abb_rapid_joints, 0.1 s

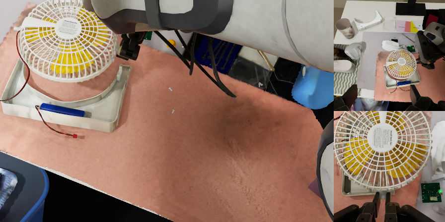R joints 34 36 10 -98 11 140 -64, 493 203 91, -5 26 -96, 99 13 -2, 13. L joints 4 -66 6 -161 2 125 7, 348 363 398, 50 0 -87, 1 -100 0, 88. Camera -3 2 860, 47 11 -88, 31 -95 4
T_ROB_R: MoveAbsJ [33.7,36.2,9.7,-98.0,10.9,140.4,-64.4], vmax, fine, tool0;
T_ROB_R: g_MoveTo 13.2;
T_ROB_L: MoveAbsJ [4.2,-65.5,6.4,-161.4,2.3,124.7,7.2], vmax, fine, tool0;
T_ROB_L: g_MoveTo 87.8;

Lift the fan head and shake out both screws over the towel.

T_ROB_R: MoveAbsJ [35.1,37.5,8.5,-96.7,9.0,140.9,-62.2], vmax, fine, tool0;
T_ROB_R: g_MoveTo 0.3;
